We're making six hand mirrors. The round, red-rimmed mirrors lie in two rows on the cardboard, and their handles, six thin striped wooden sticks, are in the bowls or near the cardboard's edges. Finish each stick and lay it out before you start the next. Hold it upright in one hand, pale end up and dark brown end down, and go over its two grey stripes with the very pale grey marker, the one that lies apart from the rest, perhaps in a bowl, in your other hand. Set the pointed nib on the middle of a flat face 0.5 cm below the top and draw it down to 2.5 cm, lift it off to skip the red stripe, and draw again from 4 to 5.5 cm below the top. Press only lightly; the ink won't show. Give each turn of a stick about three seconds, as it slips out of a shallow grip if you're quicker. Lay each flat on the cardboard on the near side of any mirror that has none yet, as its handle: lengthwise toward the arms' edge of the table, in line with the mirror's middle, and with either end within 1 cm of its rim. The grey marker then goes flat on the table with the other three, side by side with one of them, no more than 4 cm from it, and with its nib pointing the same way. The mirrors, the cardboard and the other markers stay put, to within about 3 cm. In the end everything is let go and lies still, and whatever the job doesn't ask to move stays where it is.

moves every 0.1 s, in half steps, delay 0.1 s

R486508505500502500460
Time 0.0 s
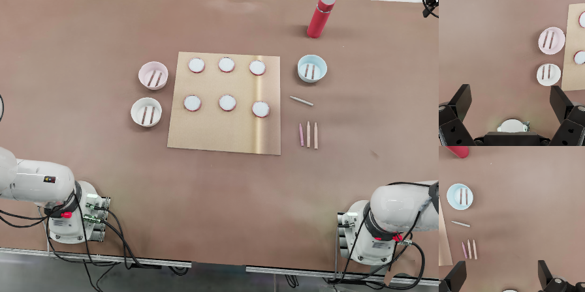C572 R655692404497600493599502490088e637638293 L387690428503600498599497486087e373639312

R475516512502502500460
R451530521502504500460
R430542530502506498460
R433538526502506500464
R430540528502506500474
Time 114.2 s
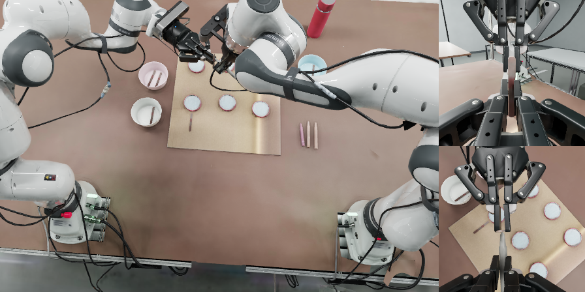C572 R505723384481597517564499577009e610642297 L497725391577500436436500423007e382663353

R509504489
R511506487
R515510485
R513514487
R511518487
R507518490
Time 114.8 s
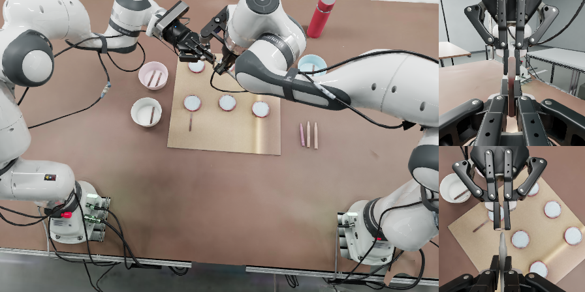C572 R506725384481597517564499577009e610642297 L497725391577500436436500423007e382663353

R505514492
R504514494
R502512496
R502512496
R500512498
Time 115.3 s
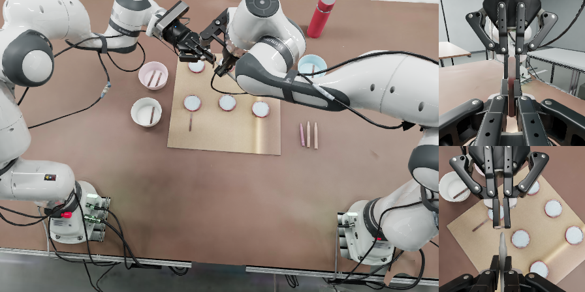C572 R506726383481597517564499577009e610642297 L497725391577500436436500423007e382663353

R500510498
R502508496
R502508496
R502506496
R502506496
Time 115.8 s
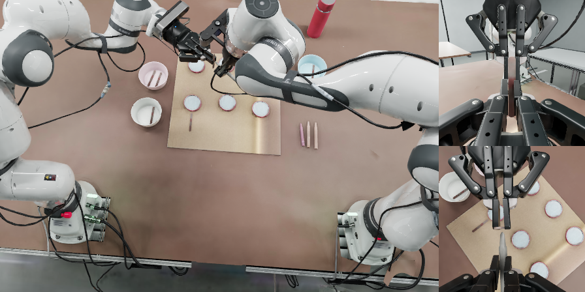C572 R506727384481597517564499577009e610643297 L497725391577500436436500423007e382663353

R504502496
R504500496
R504496496
R502496496
R502494494
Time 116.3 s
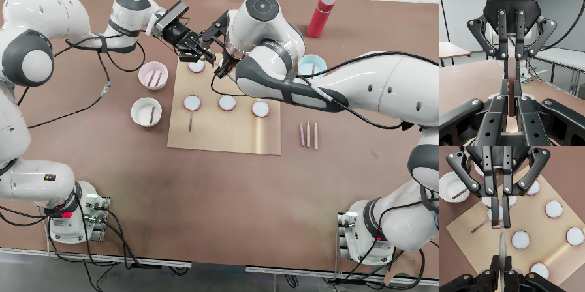C572 R506728384480597517564499577010e610642297 L497725391577500437437500423007e382663353

R502494494
R502496494
R502498496
hold
hold
hold
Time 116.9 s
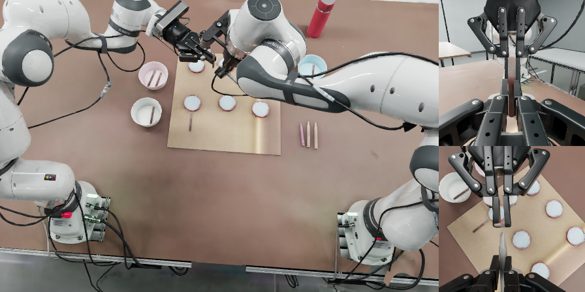C572 R506727383480596517564500577010e610642297 L497725391577500436436500423007e382663353

hold
R498500502
R496500502
R494500504
R492500504
R492500506
R492500506
R492500506
R492500506
R492500506
R492500506
R492500506
R492500506
R494502504
R494504504
R498504502
hold
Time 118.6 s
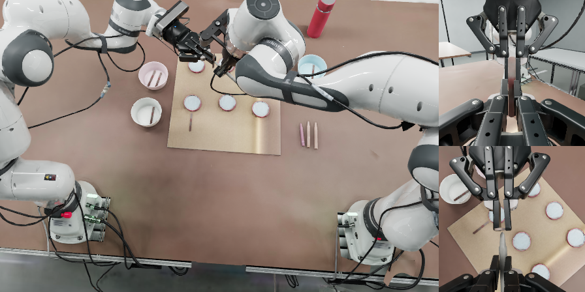C572 R505727384480596517564500577010e610643297 L497725391577500437437500423007e382663353

hold
hold
hold
hold
hold
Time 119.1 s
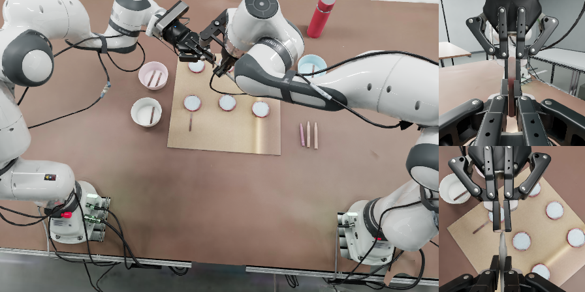C572 R505728384480597517564500577010e609643298 L497725391577500437437500423007e382663353

hold
R502500498
R500500500
hold
hold
hold
hold
hold
hold
hold
hold
hold
hold
R498500500
hold
hold
hold
hold
hold
R498500502
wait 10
R498504502
R498506502
R498510502
R498512502
R498512502500500498491
R498512502
R498512502
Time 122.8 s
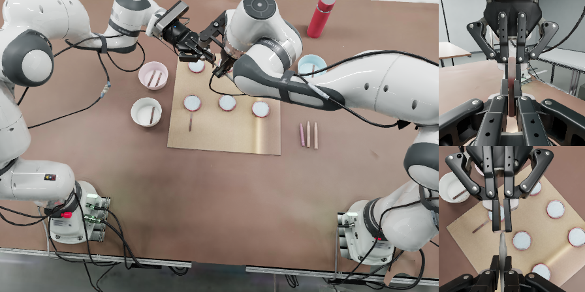C572 R504729384481597516564500577009e609643299 L497725391577500437437500423007e382663353

R498510502
R498508502
R498506502
R498504504500500500491
R498502504
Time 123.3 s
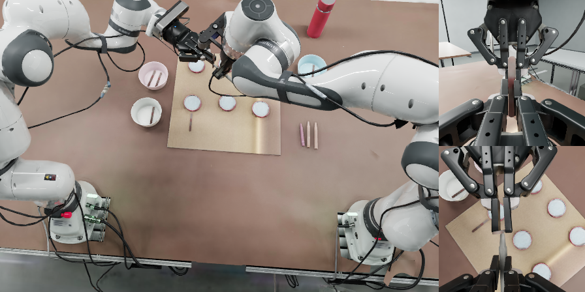C572 R504731384482597515564500577009e608644299 L497725391577500436436500423007e382663353

R506500498
R512500493
R535496482
R556494470
R583482479502502500491
R601466488502504502491
R598462494504504504491
R596456504504504504491
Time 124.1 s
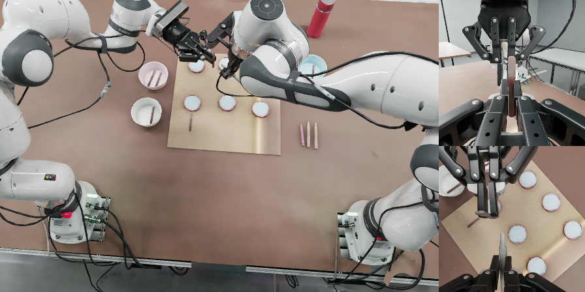C572 R512730384483597516565499576009e612642297 L497725391577500436436500423007e382663353

R595456512502506504491
R583464513500504504491
R585464517500506504491
R581466515500504504491
R577468513500504504491
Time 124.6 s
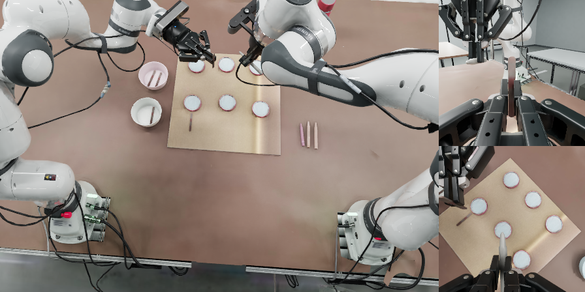C572 R525722390482597519568499573010e619639292 L497725391577500436436500423007e382663353

R560476502
R552478497500502502491
R546482493500504502491
R544484493
R544486493
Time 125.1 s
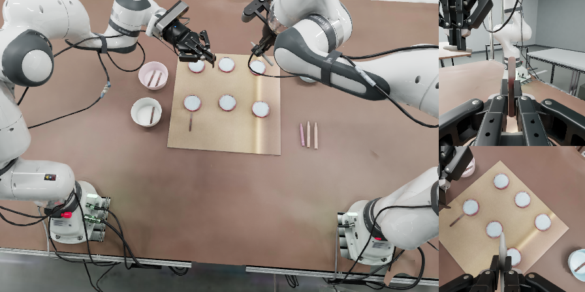C572 R533717395482596520570499571010e622638291 L497725391577500436436500423007e382663353

R542488493500502502491
R540488492502502502491
R537488490502504504491
R535490490
R535490490
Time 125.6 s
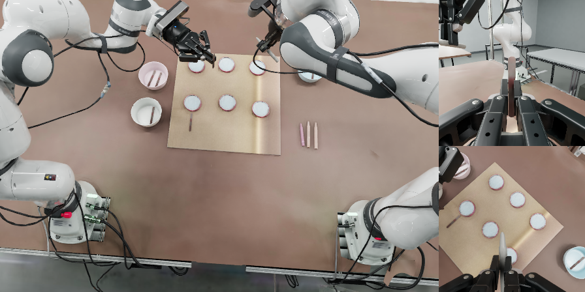C572 R537715397481596521572499569010e623638290 L497725391577500436436500423007e382663353

R531492488
R527496486
R523498485
R521498483
R521498483
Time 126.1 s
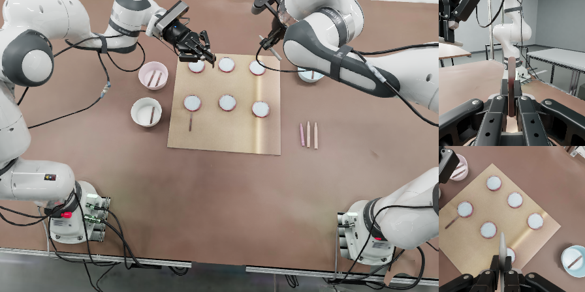C572 R538714398481596521573499569010e625638289 L497725391577500436436500423007e382663353

R521498483
R517498483
R511498487
R503500492
R496502498
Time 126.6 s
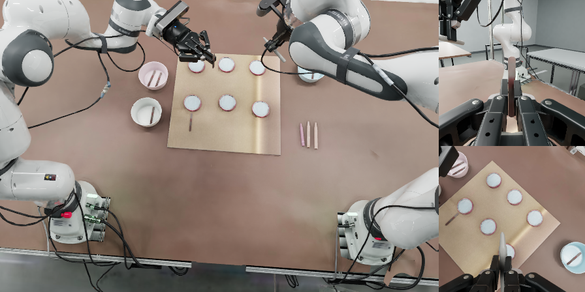C572 R541714395481596521573500569010e627637287 L497725391577500436436500423007e382663353

R492502502
R492502506
R494502506
R497502508
R496502506
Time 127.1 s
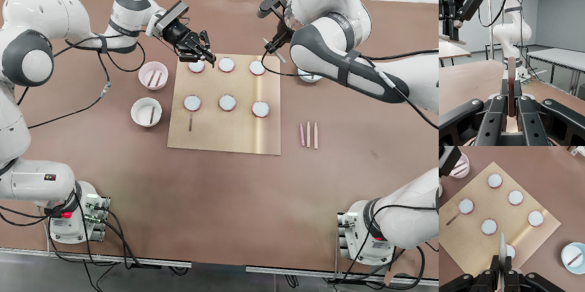C572 R541714395480596521572499569010e627637286 L497725391577500436436500423007e382663353

R496502506
R496502506
R496502506
R496502504
R496500504
R496498504
R496498504
R498498502
hold
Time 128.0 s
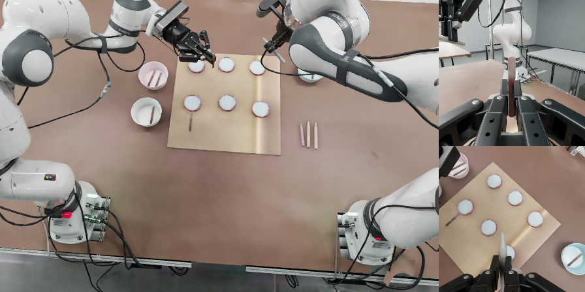C572 R541714396480596522572499569010e627637287 L497725391577500436436500423007e382663353

hold
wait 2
L502508496498500506493
L504516494495500514493
L507528492492498527493
L511538489492496535493
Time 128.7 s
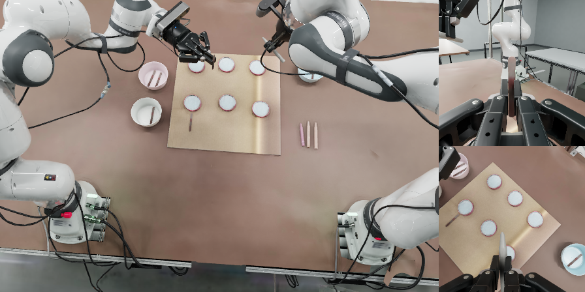C572 R541714396480596522572499569010e627637287 L497726391577502436436496423007e383663353

L513544487491494543493
L511546483491492549493
L507546482491490553493
L505544480491488555493
L501544478492486557493
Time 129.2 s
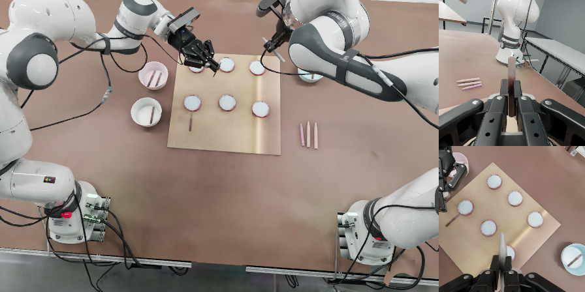C572 R541714396480596522572499569010e627637287 L500734390576515436441475424007e386662352

L501544478492484557493
L499546478493482555493
L499546478493482553493
L497548478493480553493
L497548478493478553493
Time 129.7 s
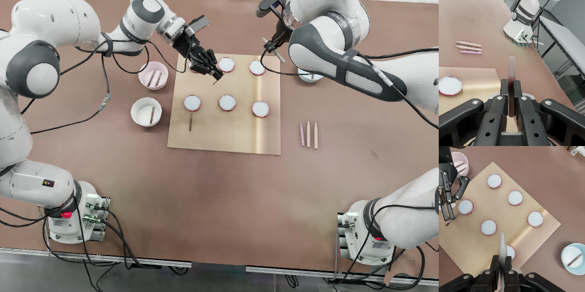C572 R541714396480596521572499569010e627637287 L502744386571538440462449423007e390658345

L497548480493476553493
L497546478495474550493
L495546480495472550493
L493546480497470550493
L493546480497470548493
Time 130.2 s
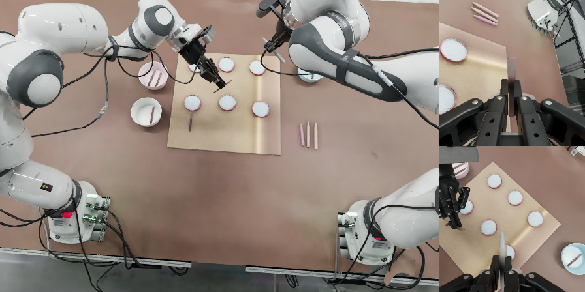C572 R541714396480596521572499569010e627637287 L504754384563556447492437423007e394655341

L493544480497470548493
L493544480499468546493
L493544480499466546493
L493544480501464544493
L491544481501464544493
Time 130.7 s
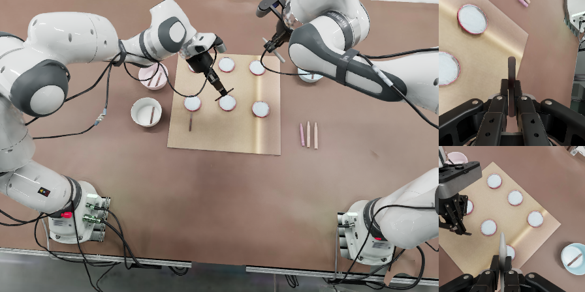C572 R541714396480596521572499569010e627637287 L506763381553572456526436427007e399654336

L491544483503462542493
L491542483505462542493
L491542485506460540493
L493542484506460540493
L493542484506458538493
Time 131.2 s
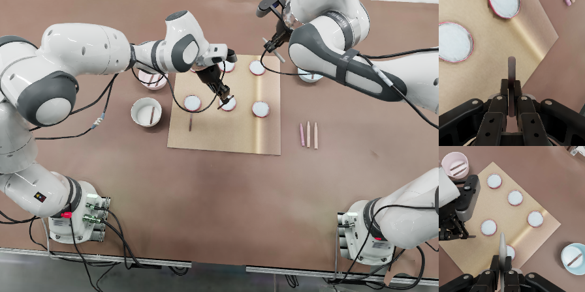C572 R541714396480596521572499569010e627637287 L508772378540586467559449437007e404654332

L493544484508458536493
L495548486510458533493
L497550488510458533493
L497554490510456531493
L500554492512456531493
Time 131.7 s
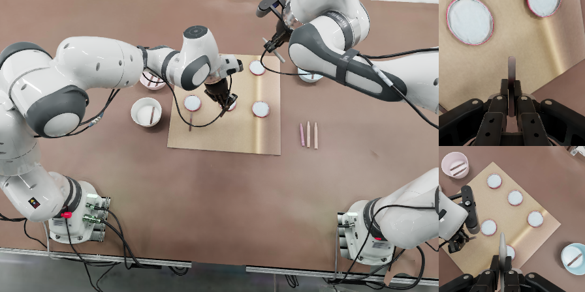C572 R541714396480596521572499569010e627637287 L508779375524595480584469455007e410655327

L502556496514456529493
L504554498516456527493
L508554501516456525493
L508554505518456525493
L507554510515464521493
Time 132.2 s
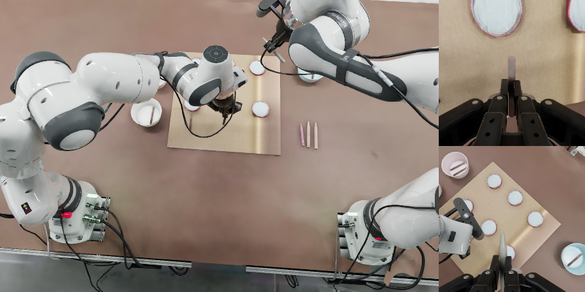C572 R541714396480596521572499569010e627637287 L508789372509599493597490480007e418658322

L505556510513470517493
L503554510509482509493
L499550512504490506493
L499540514502494502493
L499534514
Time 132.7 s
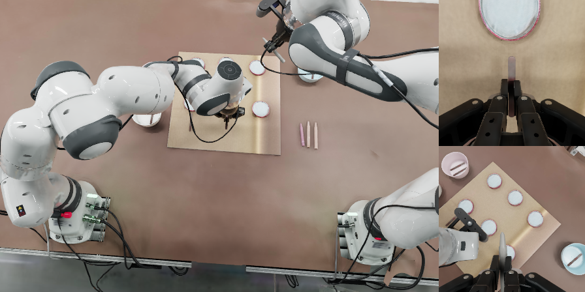C572 R541714396480596521572499569010e627637287 L509798372500600500600500494007e426663320

L501528512
L500524508
L500524506
L500524506
L500524506
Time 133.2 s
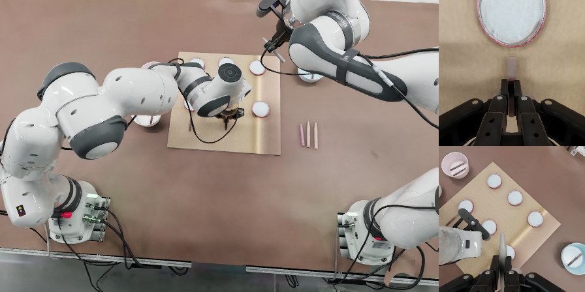C572 R541714396480596521572499569010e627637287 L509802373500600500600500494007e428666321

L500520506
L500514506
L500510506
L500508506
L500506504
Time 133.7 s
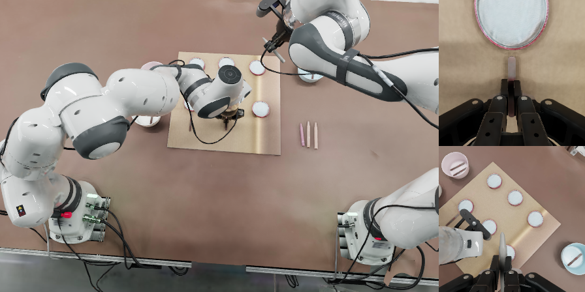C572 R541714396480596521572500569010e627637287 L509804374500600501600500495007e429667321

L500504502
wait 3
L502500496
L502500496
L502500496
hold
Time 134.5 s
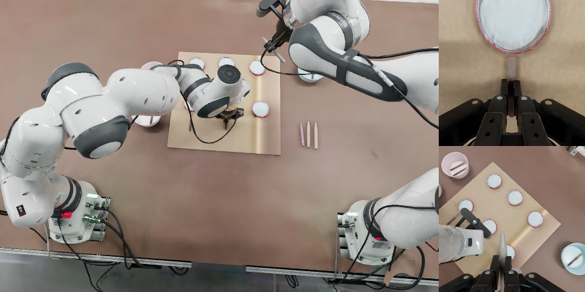C572 R541714396480596521572500569010e627637287 L508805374500600501600500495007e429667322

hold
hold
hold
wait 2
L500500500500502500514
L500500500500502500513
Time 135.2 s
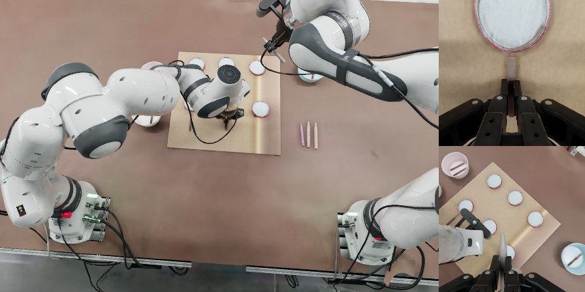C572 R541714396480596521572500569010e627637287 L509805374500600500600500496007e429667322

L500500500500502500513
hold
hold
hold
hold
hold
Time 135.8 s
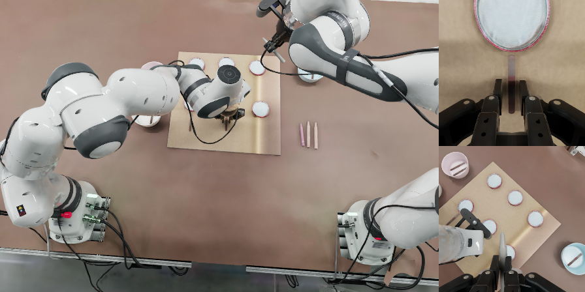C572 R541714396480596521572500569010e627637287 L509805374500600500600500495020e429667322

hold
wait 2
L500490500
L500480500
L498452500
L496426498
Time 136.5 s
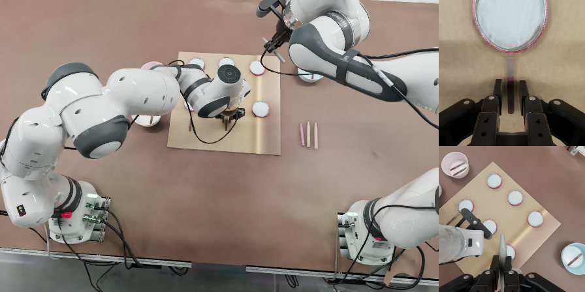C572 R541714396480596521572500569010e627637287 L509804374501600501600499495020e428667322

L468394498
L438374498
L406394498
L381426495
L367456490
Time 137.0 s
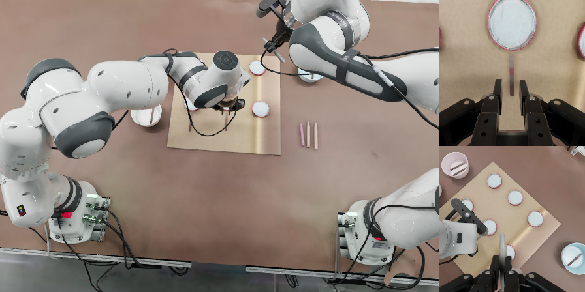C572 R541714396480596521572500569010e627637287 L507788377503600501600497495020e421659319

L389478487
L393486489502502504500
L395486492
L387486495
L404484496
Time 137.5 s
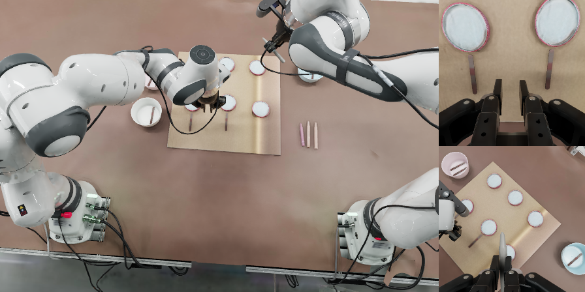C572 R541714396480596521572500569010e627637287 L489786377501600500600498495020e411651317

L402482496502504500500
L400480496
L389482495
L405482494
L403482492
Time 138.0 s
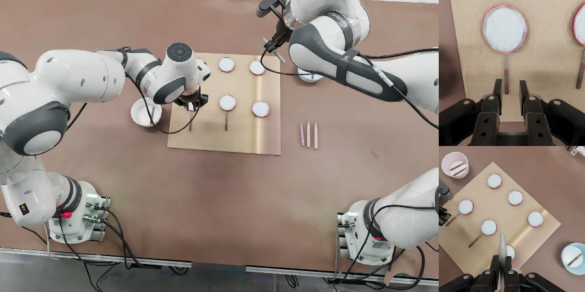C572 R541714396480596521572500569010e627637287 L474785378502600499600498494020e403646316

L401482492
L393482493
L409484492
L407482492
L403482492504504500500
